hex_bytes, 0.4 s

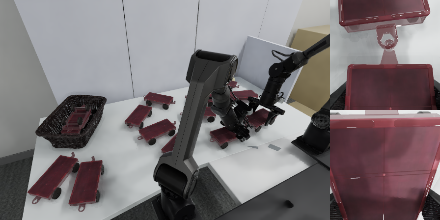R 431 517 647, -19 96 -22, 51 -9 -86, 73. L 319 541 586, 52 82 25, 42 1 -91, 73. Camera 569, 0 58 81, 100 0 0

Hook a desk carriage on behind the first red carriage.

81180F8227F67FE7FF60E800800800800800800624
